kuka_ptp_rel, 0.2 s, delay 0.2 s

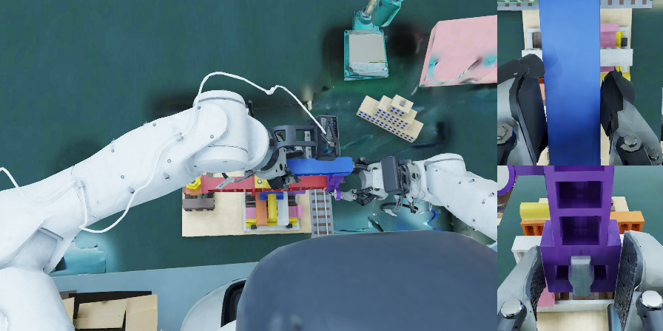R joints -36 -39 -2 -65 -72 -42 -67, 362 -142 155, 6 100 2, 100 -6 -1, 43. L joints 10 -62 -14 -101 14 -23 -67, 367 -44 276, -1 -50 -87, -100 3 0, 30. Camera 170 52 1050, 26 -2 -97, -7 -100 0

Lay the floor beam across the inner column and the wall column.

R: GRIP(0.0)
L: PTP_REL {A1 0.02, A2 -0.13, A3 0.04, A4 0.08, A5 0.04, A6 0.05, A7 0.01}
L: GRIP(0.0)
